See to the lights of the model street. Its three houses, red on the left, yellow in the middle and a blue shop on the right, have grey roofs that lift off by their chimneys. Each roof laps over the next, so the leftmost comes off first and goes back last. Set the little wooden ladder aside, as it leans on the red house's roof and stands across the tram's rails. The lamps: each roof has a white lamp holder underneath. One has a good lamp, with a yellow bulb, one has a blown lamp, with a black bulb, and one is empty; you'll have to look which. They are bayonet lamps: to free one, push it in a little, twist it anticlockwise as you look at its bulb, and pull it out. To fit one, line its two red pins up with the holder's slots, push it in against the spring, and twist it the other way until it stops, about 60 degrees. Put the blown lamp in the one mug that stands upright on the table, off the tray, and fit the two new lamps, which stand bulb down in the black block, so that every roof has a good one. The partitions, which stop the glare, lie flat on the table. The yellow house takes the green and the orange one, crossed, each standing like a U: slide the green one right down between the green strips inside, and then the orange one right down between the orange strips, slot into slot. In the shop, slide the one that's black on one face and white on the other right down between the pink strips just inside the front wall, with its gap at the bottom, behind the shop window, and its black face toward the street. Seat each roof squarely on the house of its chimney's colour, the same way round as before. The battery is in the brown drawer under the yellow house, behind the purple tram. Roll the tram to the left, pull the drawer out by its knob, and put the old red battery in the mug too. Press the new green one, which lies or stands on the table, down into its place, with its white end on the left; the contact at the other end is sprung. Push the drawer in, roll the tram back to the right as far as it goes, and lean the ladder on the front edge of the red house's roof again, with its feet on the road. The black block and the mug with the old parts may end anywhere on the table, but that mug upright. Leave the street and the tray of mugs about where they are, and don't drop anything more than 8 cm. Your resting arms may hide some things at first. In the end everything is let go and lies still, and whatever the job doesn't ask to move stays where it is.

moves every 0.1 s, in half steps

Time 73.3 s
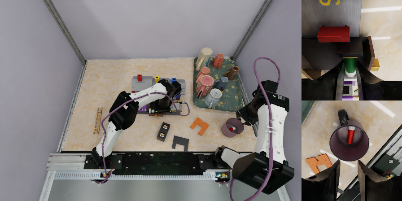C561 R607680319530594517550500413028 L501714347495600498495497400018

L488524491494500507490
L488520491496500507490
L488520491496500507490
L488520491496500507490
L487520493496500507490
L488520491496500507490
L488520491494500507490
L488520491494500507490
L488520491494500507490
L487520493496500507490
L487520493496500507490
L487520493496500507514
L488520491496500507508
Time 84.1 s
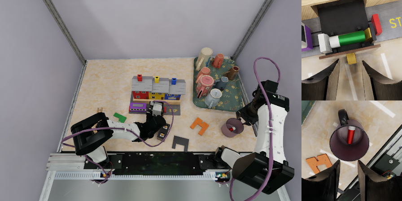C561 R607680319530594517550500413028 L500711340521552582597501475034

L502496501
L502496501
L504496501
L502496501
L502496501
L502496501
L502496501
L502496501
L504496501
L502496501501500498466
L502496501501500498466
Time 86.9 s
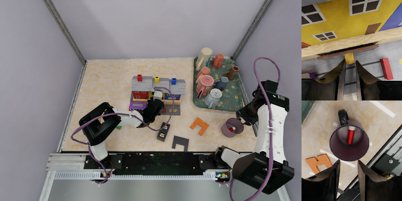C561 R607680319530594517550500413028 L501711359522554581597500474015

L498494514504500499490
L500494508
L500492508
L500492508
L500492508
L500492508
L500492508
L500492508
L500492508
L500492508
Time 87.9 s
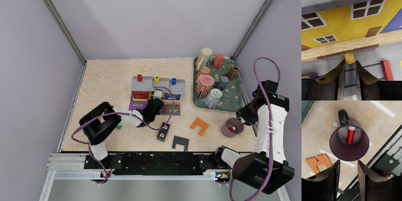C561 R607680319530594517550500413028 L501711360523553581596500474015

L500492506
L500492506
L498494506
L498494506
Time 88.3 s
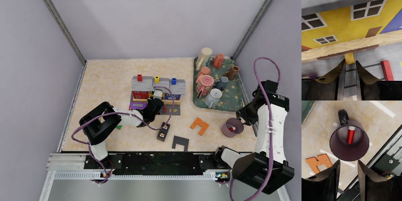C561 R607680319530594517550500413028 L501711360523553581596500473015

L498494506
L498492506
L498494506
L498494506
L500494506
L500494506502498501520
L498494506502498501520
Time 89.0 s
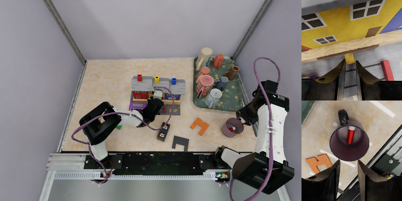C561 R607680319530594517550500413028 L501710361523553582596500473024

L498494506502498501518
L502498499
L505498495
L505498495
L505498495
L503500495
L502504492496498499500
L506464500499496496500
L511424505502496492500
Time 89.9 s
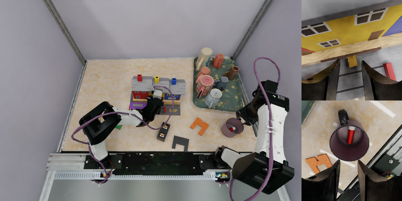C561 R607680319530594517550500413028 L501710361522552582596502473034

L508392486502494492500
L507364467503492490500
L500344452503492488500
L495352439498494491500
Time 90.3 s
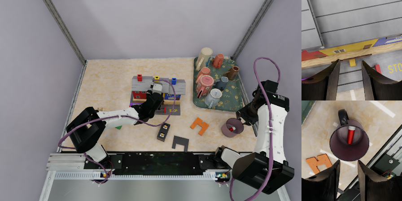C561 R607680319530594517550500413028 L501690360522547585597500475034

L442408421489500503500
L389460409480506513500
L348490399477506517500
L334504391475508516500
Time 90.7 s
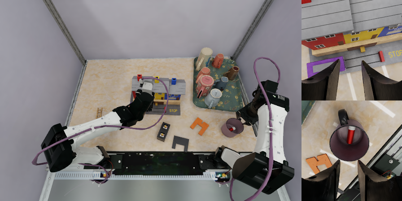C561 R607680319530594517550500413028 L486676350522547585597499475034

L337514388476510512500
L346526384477512510500
L364540386482518508500
L381548393487522503500
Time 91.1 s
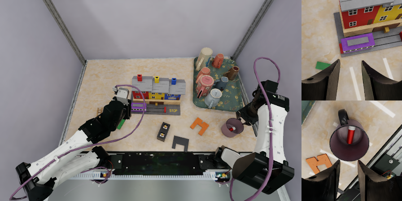C561 R607680319530594517550500413028 L461672337523546586597499475034

L422546467500520500500
L457538540511518499500
L492550603506512500500
L517558633504512499500
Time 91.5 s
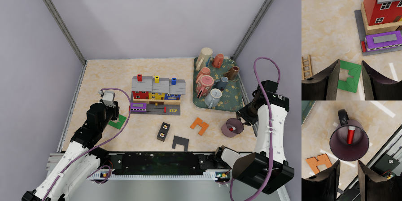C561 R607680319530594517550500413028 L446679343517544588598502479034

L533560604502514494500
L536556569500512492500
L530538528501510490500
L526524513501508490500
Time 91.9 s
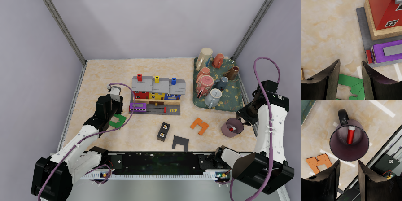C561 R607680319530594517550500413028 L448690354518549585597504477034

L520528495494506492500
L515536481485506494500
L514530479485506494500
L515524481487506495500
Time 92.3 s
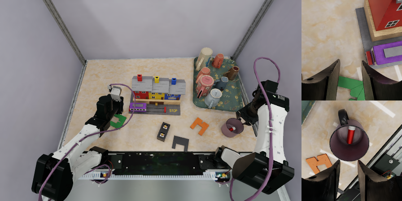C561 R607680319530594517550500413028 L448692355519549585597504477034

L515524481487506495500
L515524481487506495500
L515524481487506495500
L515524481487506495500
L513522483487504495500
L512518487489504495500
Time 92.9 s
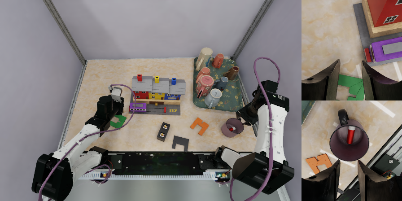C561 R607680319530594517550500413028 L449693354520551584597503475034

L509512490493502494500
L508506494497500495500
L507504496
L505502497
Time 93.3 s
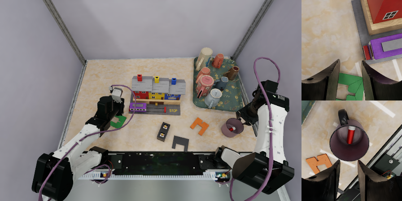C561 R607680319530594517550500413028 L449695353521553582596502474034

L502502499
L504500499
L504500499
L506500500
L504500499
L507500498
L504500499
L504500499
hold
L511492519508498492500
L517486537519498489500
L524504543518496488500
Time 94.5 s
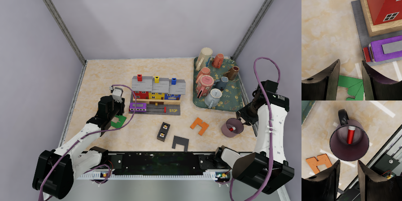C561 R607680319530594517550500413028 L450696354521552583597502474034

L527518540515494489500
L539504535512488487500
L548486531512484485500
L565464529517482484500
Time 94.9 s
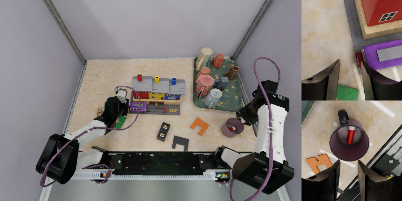C561 R607680319530594517550500413028 L455703356521553582597500475034

L574452532519482484500
L590452529517484484500
L599454526515486481500
L605460519515488483500
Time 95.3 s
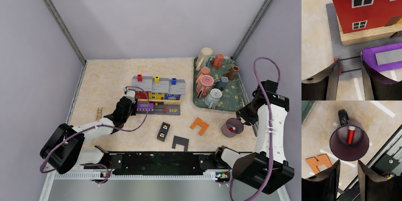C561 R607680319530594517550500413028 L466702356520552583597500476034

L606466515513490483500
L589476508507492487500
L569486503502494492500
L555484504502494492500
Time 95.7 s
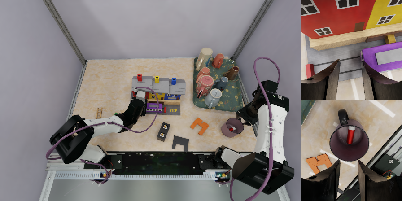C561 R607680319530594517550500413028 L481703355522551583597499475034

L553482503502494492500
L547482504504496493500
L540480504504496493500
L534480503503498490500
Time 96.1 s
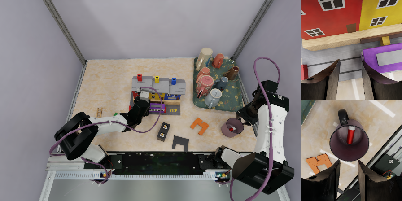C561 R607680319530594517550500413028 L483703355518551584598501478033

L534478503503500488500
L535476501503502488500
L533476500501504488500
L509474490500508494500
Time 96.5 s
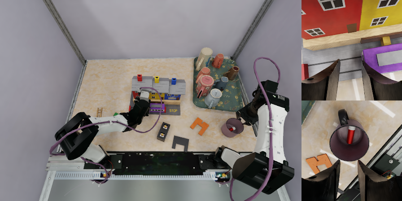C561 R607680319530594517550500413028 L483704355517552584598502478033

L485472480497512497500
L474460475497512495500
L463452474500508494500
L465456485503502497500
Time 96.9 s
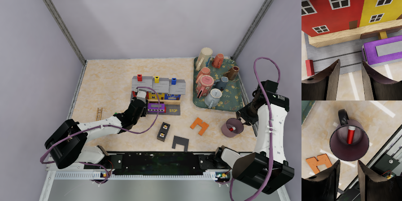C561 R607680319530594517550500413028 L481698352524551582596498474033

L471468491502500499500
L479498493499500504500
L485520494494500507500
L489520495494500507500
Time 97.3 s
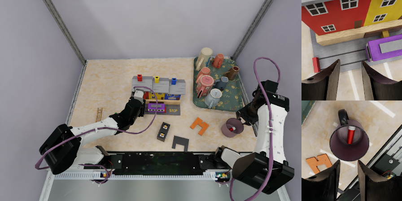C561 R607680319530594517550500413028 L478697351524552582596498473033

L492514498497500505500
L492508500
L492504500
L492504500
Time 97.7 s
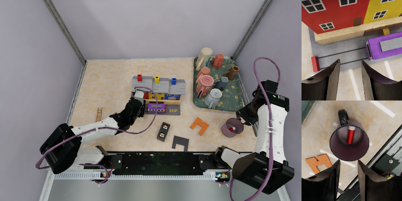C561 R607680319530594517550500413028 L478698351524553581596498472033

L492504500
L492504500
L492504500
L494504500
L496502501
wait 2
R488490530514490504500 L494466492502492499500
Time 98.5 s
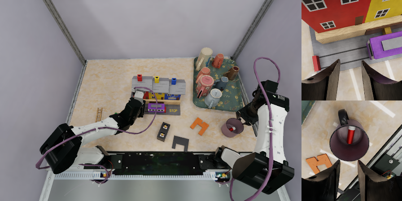C561 R607680319529594517550500413028 L478698351523554581596499473033

R477480558527480509500 L489432485505484495500
R454456589545462512500 L507396473508476494500
R436432612557446511500 L535358470513470489500
R408408623567432511500 L572350475515472491500
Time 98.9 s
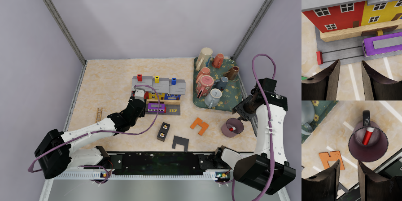C561 R600677328520592534562515423028 L481685347520551584597499478033

R391392625573424513500 L586364481511474499500
R376388611573422515500 L555364518513476505500
R367392598568420518500 L524358552514478510500
R360392577563420518500 L483350589521484497500
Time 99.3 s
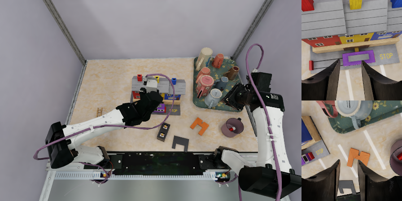C561 R583666341496579561581538456028 L494664350515545588599499483033

R358386562563420518500 L462344614526490486500
R373392546558428517500 L430398620523490491500
R389396531552438515500 L421438616520494495500
R416412522543452511500 L446478589516496496500
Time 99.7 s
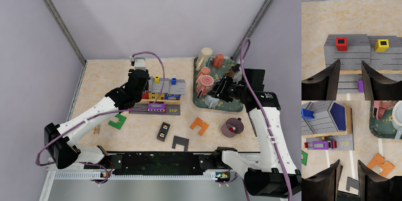C561 R567658346470567569586550488028 L482652367507538592600498493033

R436424516537464510500 L476504568512500495500
R458440512530474506500 L504522540505504497500
R468448510524482504500 L514530524500504500500
R484488506505492503500 L508520510498504501500
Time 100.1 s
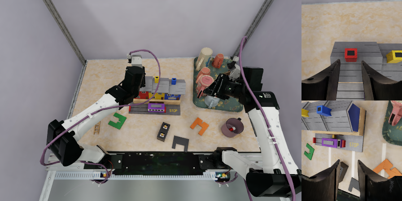C561 R561654347460560569585553503028 L478656375505538593600499495033

R493524502489502503500 L501512502498502501500
R497524503489504501500
R497522503489502501500
R496514501494500500500
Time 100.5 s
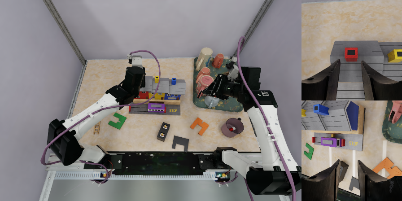C561 R561656348461563567584554500028 L478657375505538592600500495033

R496508501
R496504501
R496504501
R496504501
R496504501
R496504501
R496502501
R496502501
R496504501
R496502501
R495502503
R495502503 L507494514507500496516
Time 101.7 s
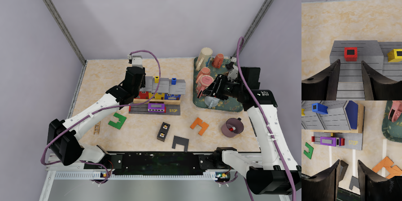C561 R561656348461563567584554499028 L478657375506538592600500494036

R495502503 L513492528513500491516
R495502503 L513506538513500491512
R495502503 L510522542510500492500
R496502501 L506532534505502497500
